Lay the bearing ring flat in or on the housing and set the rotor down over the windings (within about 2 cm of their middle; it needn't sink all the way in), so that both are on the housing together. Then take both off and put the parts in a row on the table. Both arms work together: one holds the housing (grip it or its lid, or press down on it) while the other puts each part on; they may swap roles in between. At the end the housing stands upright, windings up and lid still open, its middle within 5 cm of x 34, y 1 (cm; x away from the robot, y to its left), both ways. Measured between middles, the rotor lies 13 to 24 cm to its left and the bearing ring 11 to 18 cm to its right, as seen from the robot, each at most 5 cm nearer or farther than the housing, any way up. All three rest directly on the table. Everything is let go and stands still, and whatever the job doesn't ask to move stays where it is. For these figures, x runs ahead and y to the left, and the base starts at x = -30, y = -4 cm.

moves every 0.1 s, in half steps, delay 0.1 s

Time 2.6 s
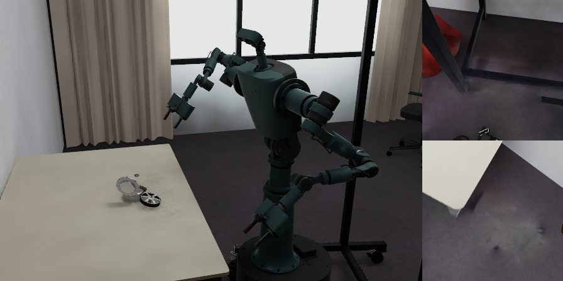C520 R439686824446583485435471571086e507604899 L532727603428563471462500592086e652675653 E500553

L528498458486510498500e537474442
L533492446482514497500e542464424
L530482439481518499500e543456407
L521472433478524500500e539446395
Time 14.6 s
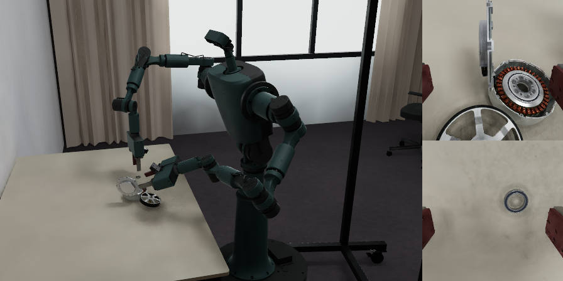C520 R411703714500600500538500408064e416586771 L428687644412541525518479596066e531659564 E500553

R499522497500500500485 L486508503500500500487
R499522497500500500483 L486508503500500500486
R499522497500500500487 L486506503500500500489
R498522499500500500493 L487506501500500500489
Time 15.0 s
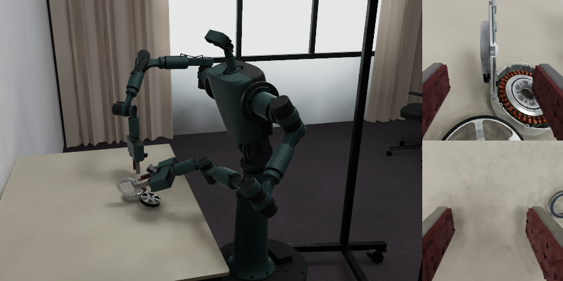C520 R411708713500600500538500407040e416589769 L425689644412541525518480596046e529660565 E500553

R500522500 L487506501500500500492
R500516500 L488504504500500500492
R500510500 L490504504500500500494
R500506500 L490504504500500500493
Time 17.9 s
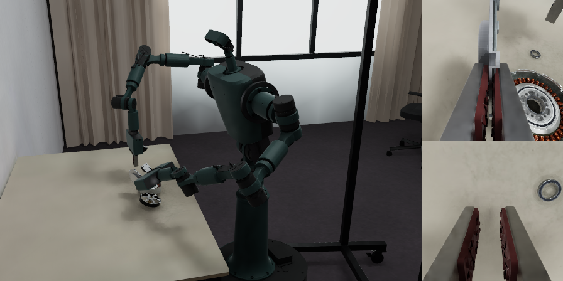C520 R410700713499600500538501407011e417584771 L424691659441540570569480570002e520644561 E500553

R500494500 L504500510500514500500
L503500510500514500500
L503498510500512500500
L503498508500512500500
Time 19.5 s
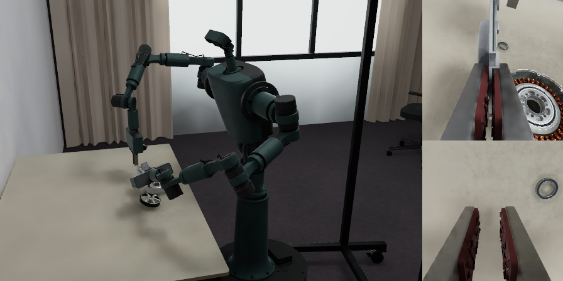C520 R410699713499600500538501407011e417583772 L426691664462540583585480549002e512638565 E500553

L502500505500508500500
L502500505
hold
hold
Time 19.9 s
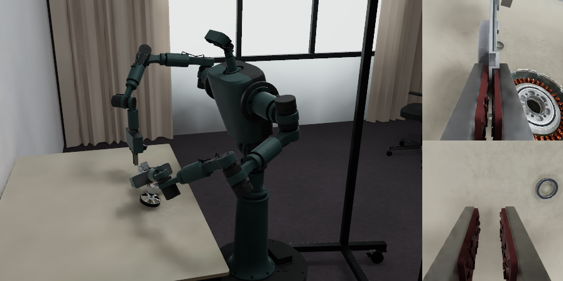C520 R410699713499600500538501407011e417583771 L427691665465540585587480546002e510638566 E500553

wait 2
R511504474500488500500e504512480
R537508426500470500500e511534448
R549508418500468500500e513540443
R530506458498484499500e508520471
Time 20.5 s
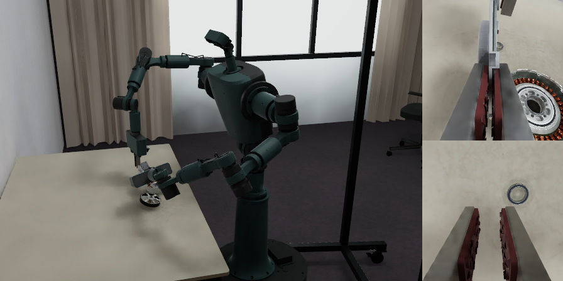C520 R415699704499600500550500413011e418586767 L427691666465540585587480545002e510638566 E500553

R508502490
hold
hold
hold
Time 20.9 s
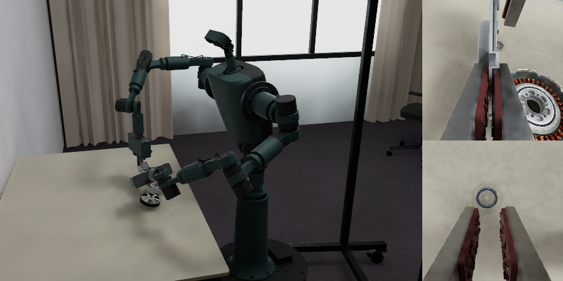C520 R417700701500600500554500416011e419589763 L427691665465540585587479546002e510638566 E500553

R497510501502500501505 L499500497
R497520501502500501505 L499502497
R497524501500500500508 L498500499
R497524501500500500506
R497524501500500500509
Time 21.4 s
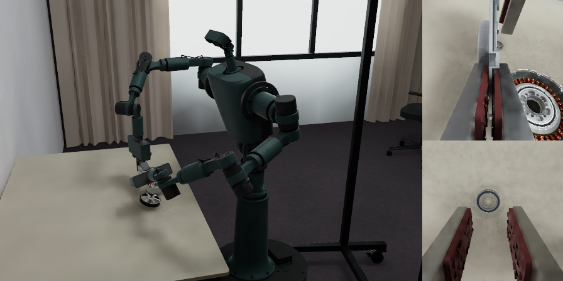C520 R417703701500600500553500415020e419591762 L427691665465540585587479545002e510638566 E500553

R497524501500500500507
R499524502500500500507
R500522500500500500505
R500522500
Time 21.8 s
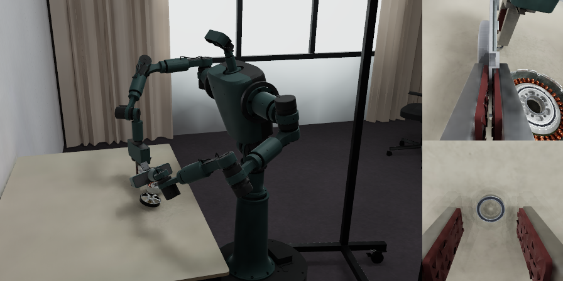C520 R416708701500600500554500416032e418594761 L427691665465540585587479545002e510638566 E500553

R498524499
R499518502
R500510500
R500506500
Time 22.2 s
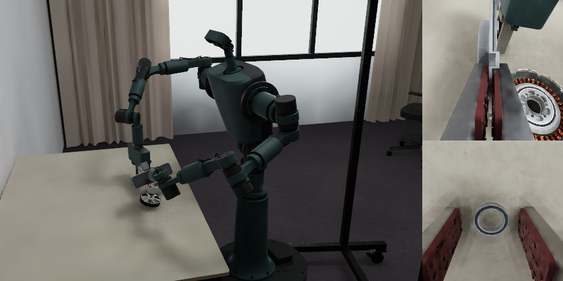C520 R416712701500600500553500415033e418597761 L427691665465540585587479545002e510638566 E500553

R500504500
R500504500
R500504500
R500502500500500500477
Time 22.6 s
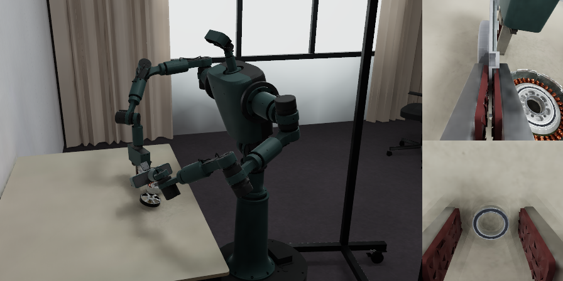C520 R416713701500600500553500416033e418598760 L427691665465540585587479545002e510638566 E500553

R500502500500500500477
R500502500500500500488
R500502500500500500491
R500502500500500500491
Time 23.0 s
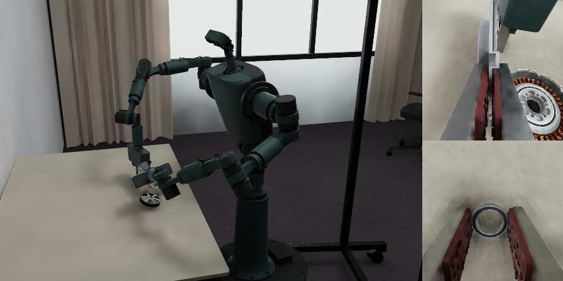C520 R416713701500600500553500415020e418597760 L427691665465540585587479545002e510638566 E500553

R498500499500500500491
R500496500
R502494501
R500486500
R498478499
R500486500
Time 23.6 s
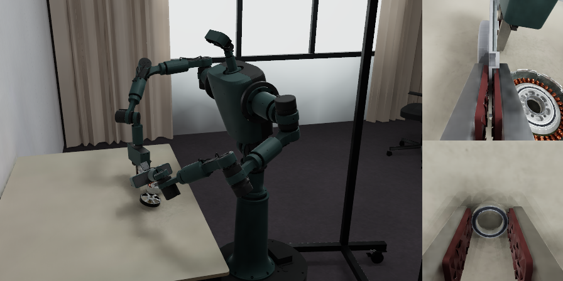C520 R416711701499600500554501416020e418596761 L427691665465540585587479545002e510638566 E500553

R500488500
R500484500
R498484499
R500486500
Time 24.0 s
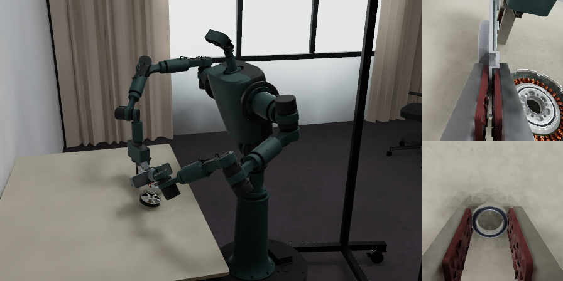C520 R416708701499600500554501416020e418594761 L427691665465540585587479545002e510638566 E500553

R500486500
R500486500
R500488500
R500490500
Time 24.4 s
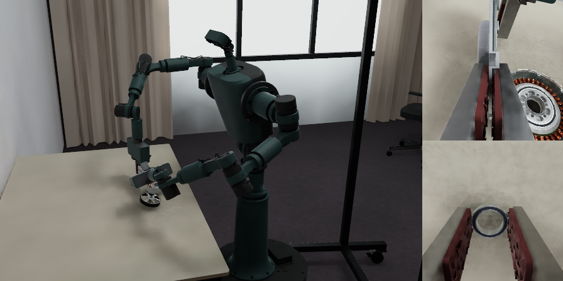C520 R416705701499600500554501416020e418592762 L427691665465540585587479545002e510638566 E500553

R500492500
R500492500
R500492500
R500492500
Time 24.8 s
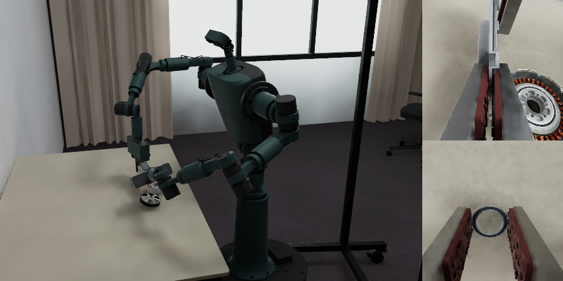C520 R416703701499600500554501416020e418591762 L427691665465540585587479545002e510638566 E500553

R500494500
R500496500
R500496500
R500496500
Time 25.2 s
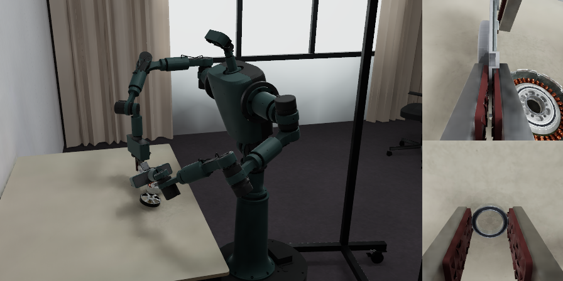C520 R416702701499600500554501416020e419590763 L427691665465540585587479545002e510638566 E500553

R500496500
R500496500
R500496500
R500496500
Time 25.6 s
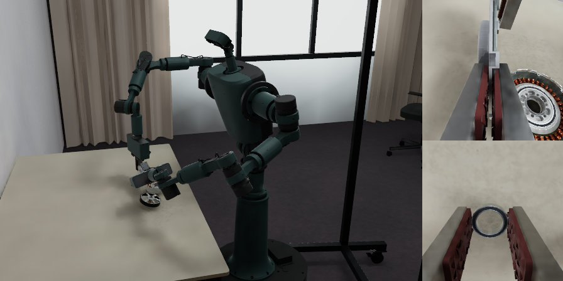C520 R416701701499600500554501416020e419589763 L427691665465540585587479545002e510638566 E500553

R500496500
R500494500
R500494500
R500496500
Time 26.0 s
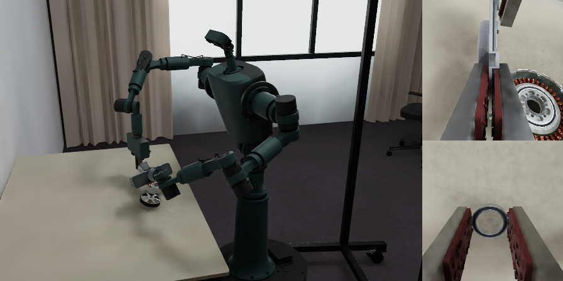C520 R416700701499600500554501416020e419589763 L427691665465540585587479545002e510638566 E500553

R500498500
hold
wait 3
R527494470500488500490e515502474
R593484411500464500490e549508423
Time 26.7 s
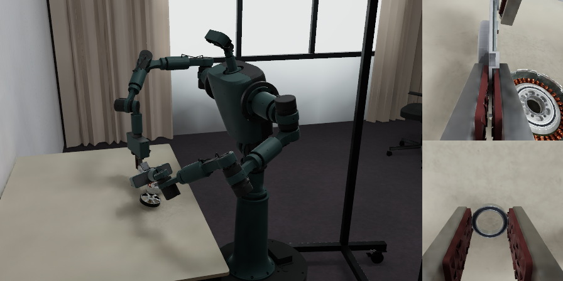C520 R416699701499600500555501416020e420589761 L427691665465540585587479545002e510638566 E500553

R652476372500446500490e577512391
R638480399500454500490e570510412
R567492458500480500490e533504462
R512498492
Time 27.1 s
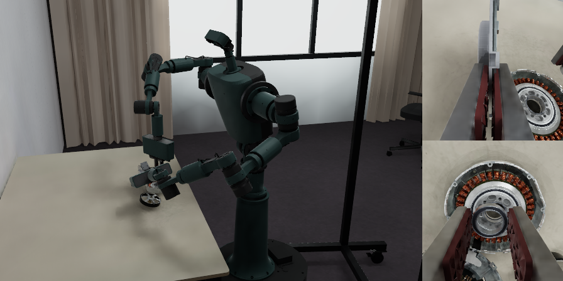C520 R441695681499600500577500436020e431590746 L427691665465540585587480545002e510638566 E500553

hold
hold
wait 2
R501512503
R502522505
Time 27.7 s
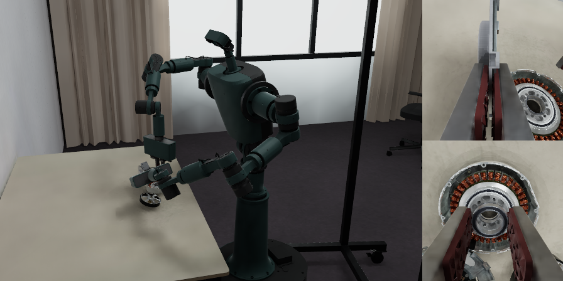C520 R442695680499600500578501437020e432590745 L427691665465540585587480545002e510638566 E500553

R502524505
R502522505
R502524505
R502526505499500497490
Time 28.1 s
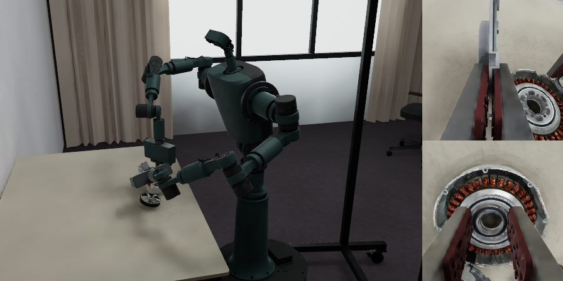C520 R442700681499600500578501437020e432593745 L427691665465540585587480545002e510638566 E500553

R501524503
R502524501
R502518501
R500512500
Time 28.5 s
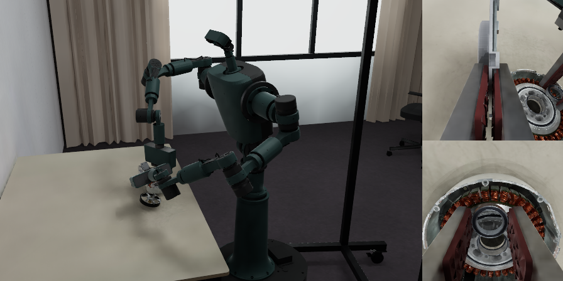C520 R442705682500600499577499437020e431596745 L427691665465540585587480545002e510638566 E500553

R500508500
R500508500
R500504500500500500514
R502502501500500500512
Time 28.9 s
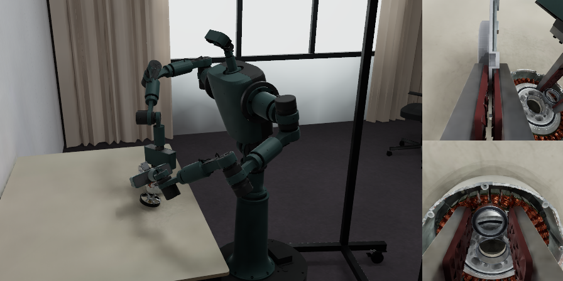C520 R442706682500600500577499437023e431597744 L427691665465540585587480545002e510638566 E500553

R500500500500500500505
hold
hold
hold
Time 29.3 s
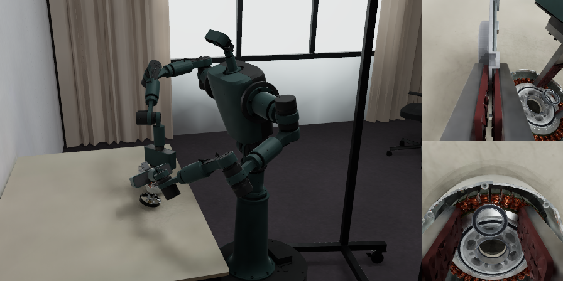C520 R442707682500600499577500437032e430597744 L427691665465540585587480545002e510638566 E500553

R500494500
R500486500
R500480500502506496500
R500476500501512492500
R499474502501518487500
R496474505500520485500
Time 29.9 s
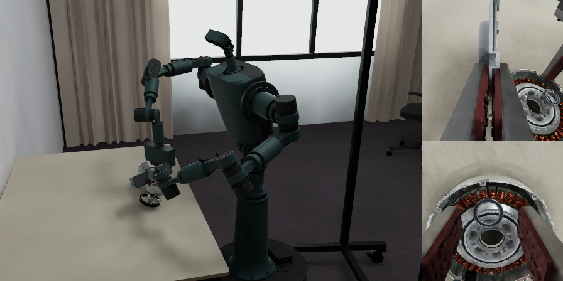C520 R442702682504600500574497433032e429596746 L427691665465540585587480545002e510638566 E500553

R491478507501524483500 L502500501498500499520
R487482510502530479500 L500500500498498499520
R485486511501530477500 L503496493493506501510
R484490513501530477500 L509494484486512503500
